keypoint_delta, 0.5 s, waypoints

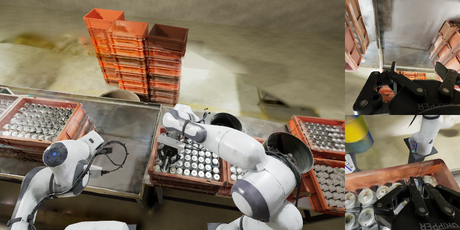R -14 878 346, -25 69 -68, -94 0 34, 14. L -334 764 383, -1 87 49, -100 -1 -1, 88. Camera 1126, 2 78 62, 100 -3 0

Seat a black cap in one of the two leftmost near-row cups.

R499498497487502507513502497 L500500500496500500505500500
